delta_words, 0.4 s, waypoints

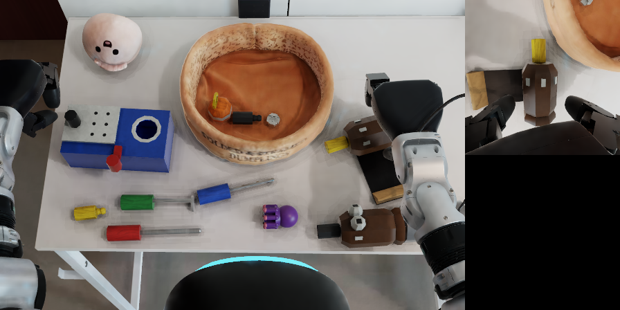R 187 790 391, -11 97 20, -28 -22 94, 61, tips -18 47 129, -20 119 126, -50 44 58. L -281 758 406, 16 98 11, 19 -14 97, 4, tips 6 79 119, 8 90 125, 46 41 54. Camera 849, -3 92 40, 100 3 0

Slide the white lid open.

R up 30 near 53 tipnear 5 cw 4 tipright 2 open 9t500500500i500501500 L right 20 down 17 tipnear 1 cw 1 close 3t500500500i500500500
